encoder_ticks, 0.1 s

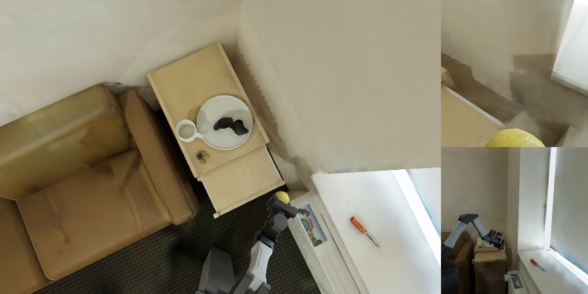R joints -8 123 62 31 -2 -1, 519 -70 101, 86 -9 -50, -11 -99 0, 60. Camera 465 198 1503, 11 5 -99, 42 -91 0
1954,3448,2752,2401,2027,2042,60

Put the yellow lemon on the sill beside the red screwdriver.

1901,3441,2822,2355,2007,2025,19
